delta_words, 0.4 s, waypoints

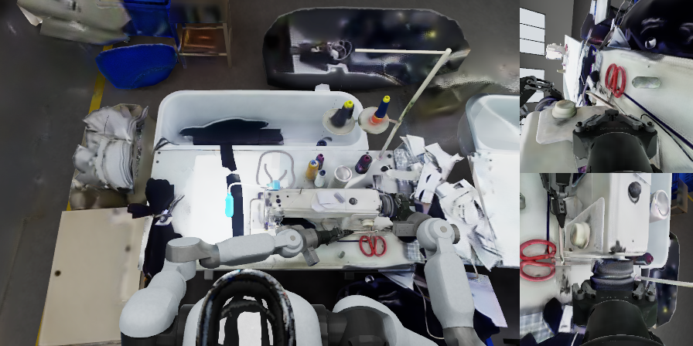R 457 1270 411, -10 80 59, -1 -59 81, 76. L 333 1364 330, 86 45 23, -41 89 -20, 0. Camera 1416, -1 92 39, 100 1 0

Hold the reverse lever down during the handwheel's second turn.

R down 2 near 1 tipaway 9 close 4 L left 1 down 6 near 3 tipleft 1
